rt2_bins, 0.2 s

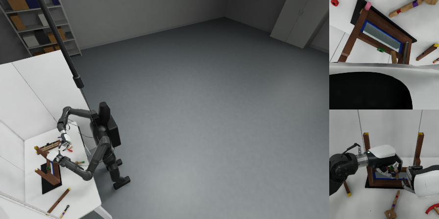R 400 -53 246, 73 27 -63, -51 83 -24, 36, tips -60 123 174, -55 183 167, -41 122 106, -58 127 97, -85 124 93. L 432 -4 229, -4 -43 -90, 54 -77 34, 11, tips -6 137 182, -6 168 178, 5 124 115, 24 130 113, 45 130 116. Camera -29 1224 1692, -37 -59 -72, -84 53 0

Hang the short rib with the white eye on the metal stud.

0 129 136 126 125 122 134 166 128 128 128 128 128 128 128 128 128 128 128 128 128 128 128 128 128 128 128 128 128 255 128 128 128 128 128 128 128 128 128 128 128 128 128 128 128
